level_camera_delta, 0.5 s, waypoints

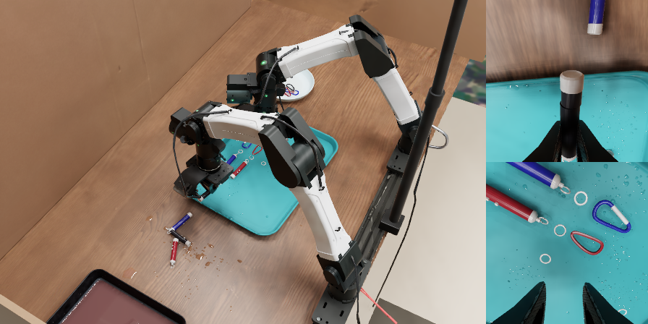R 53 1043 989, -2 100 -1, 10 1 99, 29. L -80 1044 819, 1 100 -1, -76 1 65, 12. Camera 1120, 0 76 66, 100 0 0

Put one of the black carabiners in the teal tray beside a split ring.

R515484573502514503501 L520488532504496503493
